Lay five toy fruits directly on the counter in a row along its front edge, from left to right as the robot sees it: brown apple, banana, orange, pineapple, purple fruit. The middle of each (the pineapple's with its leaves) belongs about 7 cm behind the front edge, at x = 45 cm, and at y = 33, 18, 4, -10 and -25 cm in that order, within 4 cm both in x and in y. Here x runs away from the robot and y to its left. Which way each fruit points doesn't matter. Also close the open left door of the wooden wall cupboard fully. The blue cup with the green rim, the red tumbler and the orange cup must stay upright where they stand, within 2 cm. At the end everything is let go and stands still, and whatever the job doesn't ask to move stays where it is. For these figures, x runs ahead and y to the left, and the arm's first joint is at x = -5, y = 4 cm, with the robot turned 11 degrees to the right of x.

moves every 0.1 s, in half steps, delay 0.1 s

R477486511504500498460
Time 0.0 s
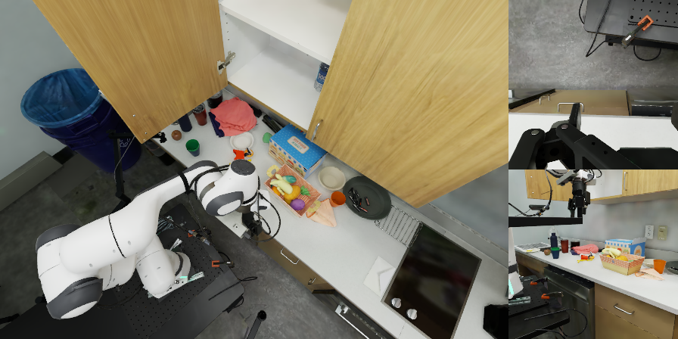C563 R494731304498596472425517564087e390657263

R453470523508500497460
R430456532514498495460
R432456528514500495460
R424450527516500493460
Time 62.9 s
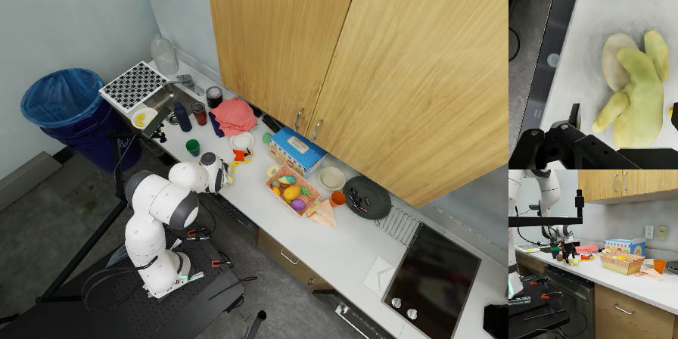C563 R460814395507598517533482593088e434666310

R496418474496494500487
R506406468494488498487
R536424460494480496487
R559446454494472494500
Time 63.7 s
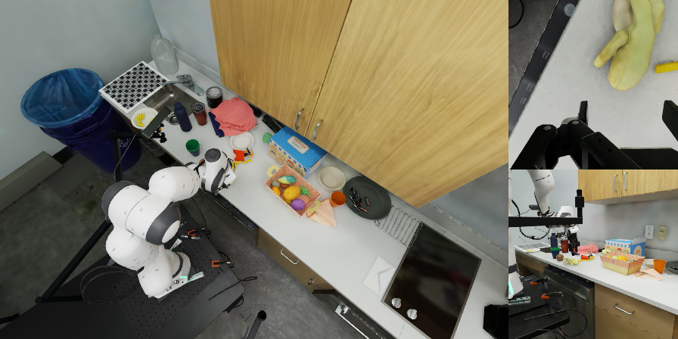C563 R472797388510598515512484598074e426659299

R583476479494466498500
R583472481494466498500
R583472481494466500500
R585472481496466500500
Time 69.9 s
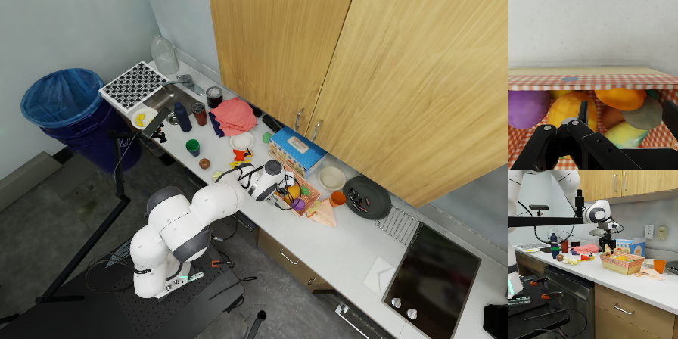C563 R533792370511599513430499571074e449668294

R517546521
R517544519
R517542519
R515542521
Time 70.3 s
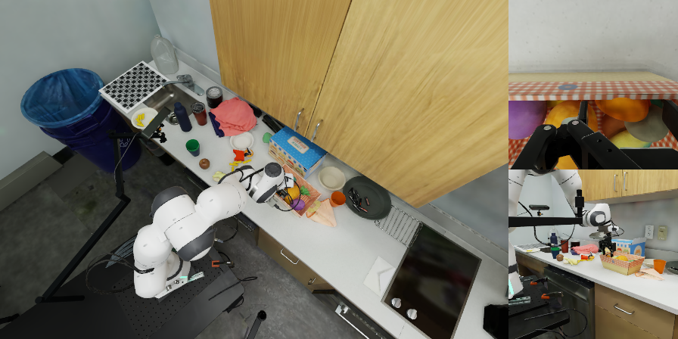C563 R533796370511599513430499571074e452669295

R513542519
R511546517
R511546517
R511540517
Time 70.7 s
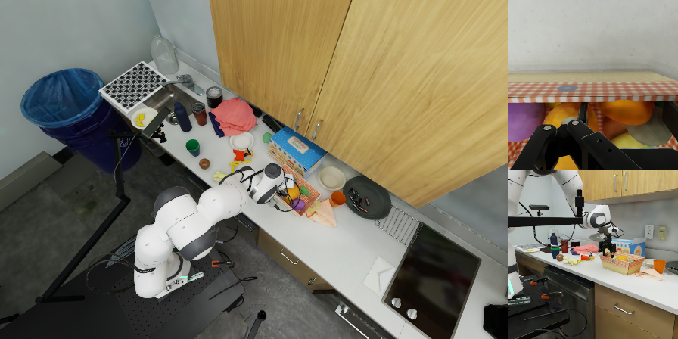C563 R533798371512598513430499571074e453670295

R511534517
R511528517
R511526517
R511524517
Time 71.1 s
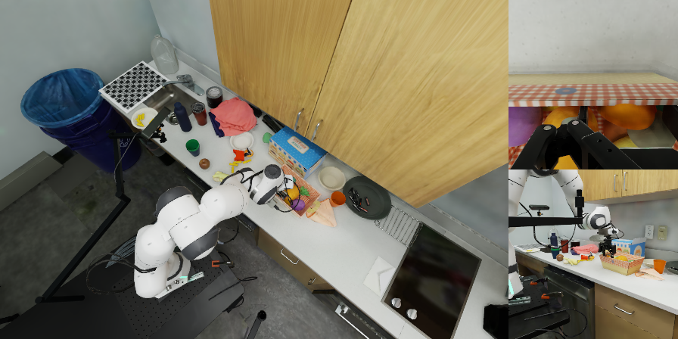C563 R533801371512598513430499571074e454671296

R511516515
R511508511
R508498505
R504494500
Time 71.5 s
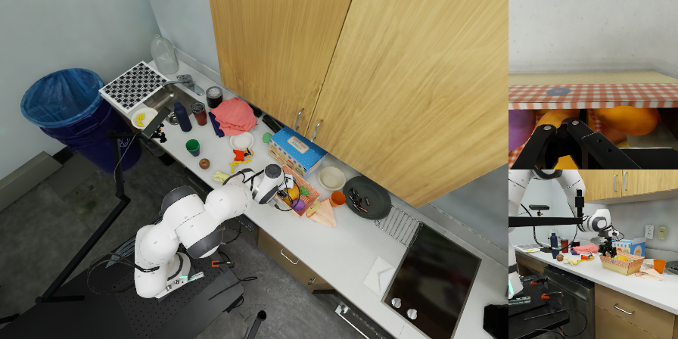C563 R535804373512598513430499571074e457674297

R500492498
R496494496
R496494496
R496496496
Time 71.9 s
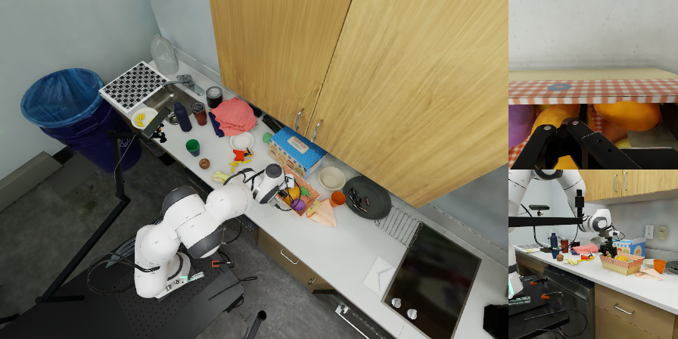C563 R535804373512598513430499571074e457674297

R496496496
R496496496
R496496496
R496496496
R496496496498500500460
R496496496498500500460
R496496496498500500460
R496498494498500500460
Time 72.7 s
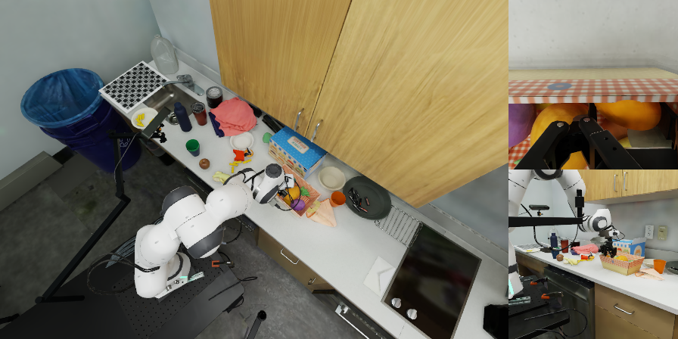C563 R535804373513598513430500571057e457674297

R496500494498500500460
R494500494498500500460
R496482496498502500460
R500462500
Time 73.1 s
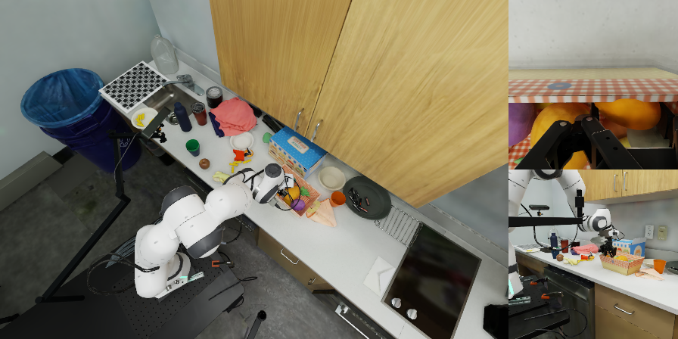C563 R535803373513598513430500571055e456673297

R502436500500506500490
R500416502500510502490
R478416505502516504490
R456422509504520504490
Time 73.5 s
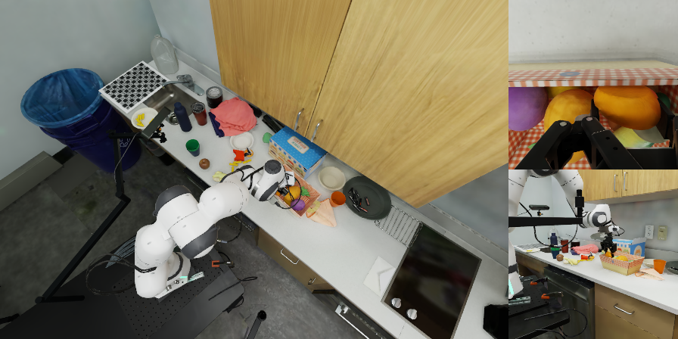C563 R536795372515598510432503573055e452670296

R428452509504520504490
R408480506504520506490
R394500503504520506490
R392506505504520506490
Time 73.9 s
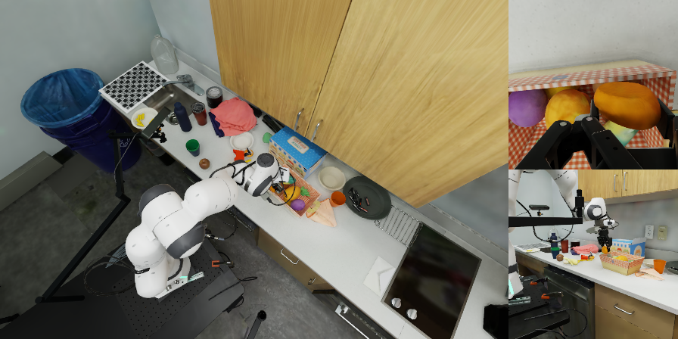C563 R528787373516598508440503580055e444665295

R396504507506520504490
R398502508506518502490
R400500508508518501490
R400498508508518501490
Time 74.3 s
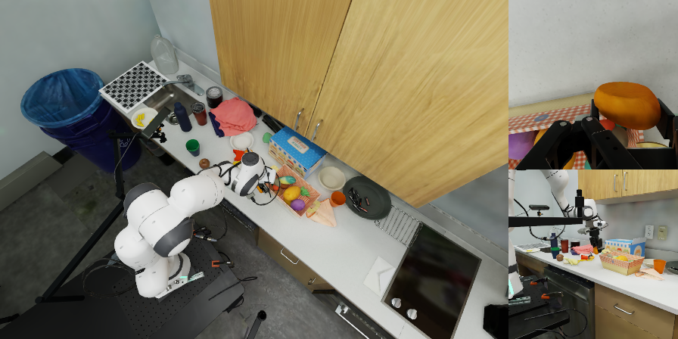C563 R512789373515599506448503585055e435661295

R400500508508520499490
R402502508506520500490
R408516508506520500490
R416532507506522500490
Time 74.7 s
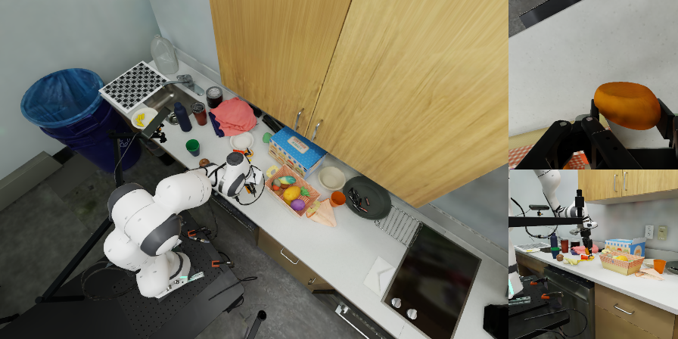C563 R497791373516599505457502590055e428658295

R442554508506520500490
R464572508506520500490
R485580513506516500490
R497586520506514504490
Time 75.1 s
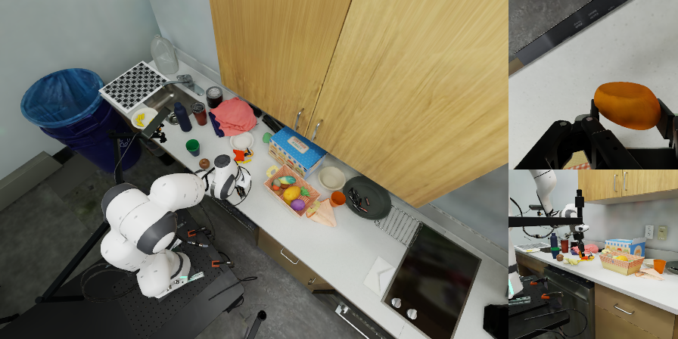C563 R488797371519598503468503595055e426658295

R502584526506510506490
R506564530506506506490
R508554532506504506490
R510544533506502504490
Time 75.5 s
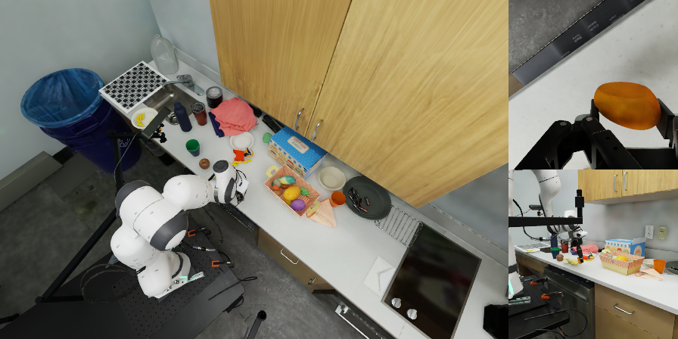C563 R486807369519598502474503597055e432661298

R510540531506500504490
R508538532506500504490
R508538530506500504490
R508536530506498504490
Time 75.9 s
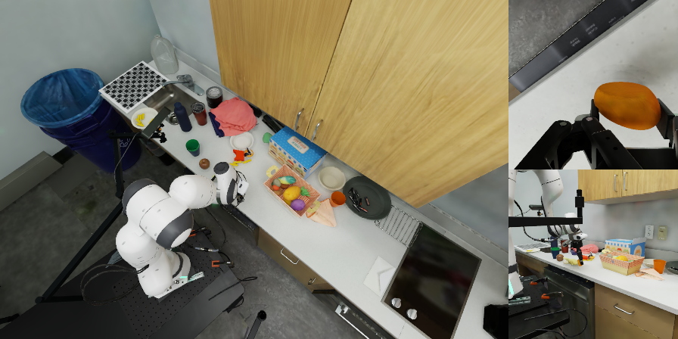C563 R486810369519598502476503597055e435662300

R508536530506498504490
R508536530506498504490
R508532530504500504490
R508526532504500504490
